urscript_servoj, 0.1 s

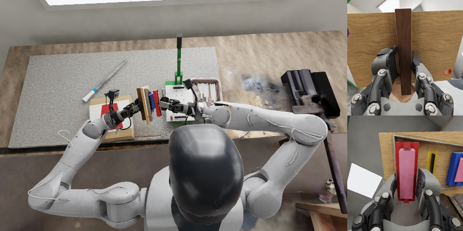R joints -140 52 147 -119 74 -27 -8, 372 98 299, 22 97 13, 51 0 -86, 33. L joints 54 -9 -48 -111 -64 -44 -32, 394 183 249, 32 -90 28, -54 7 84, 22. Camera 57 57 1015, 34 -1 -94, -6 -100 -1
servoj([-2.4353, 0.9031, 2.5676, -2.0736, 1.2864, -0.4756, -0.1335]) # right
rq_move(186) # right
servoj([0.9414, -0.1565, -0.8342, -1.9329, -1.1090, -0.7672, -0.5627]) # left
rq_move(209) # left

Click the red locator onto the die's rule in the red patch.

servoj([-2.4417, 0.9230, 2.5734, -2.0674, 1.2851, -0.4746, -0.1517]) # right
rq_move(211) # right
rq_move(239) # left
